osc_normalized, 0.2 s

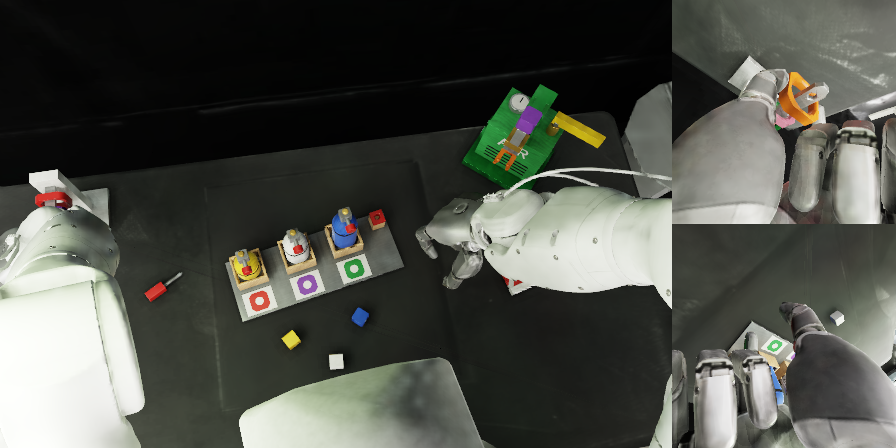R 388 -186 100, -28 0 -96, -95 -14 28, 40, tips -55 -70 201, -52 -119 200, -27 -76 100, -7 -79 93, 14 -82 85. L 489 404 124, 0 0 -100, 2 100 0, 43, tips -49 70 197, -49 124 198, -26 77 98, -6 78 94, 16 80 88. Camera 170 25 1028, 32 -6 -94, -18 -98 0

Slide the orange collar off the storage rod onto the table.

[0.000, 0.000, 0.000, 0.000, 0.000, 0.000, 0.11, 0.000, 0.000, 0.000, 0.000, 0.000, 0.000, 0.000, 0.000, 0.000, 0.000, 0.000, 0.000, 0.000, 0.000, 0.000, -0.072, 0.005, -0.005, 0.000, 0.000, 0.000, 1.00, 0.000, 0.000, 0.000, 0.000, 0.000, 0.000, 0.000, 0.000, 0.000, 0.000, 0.000, 0.000, 0.000, 0.000, 0.000]
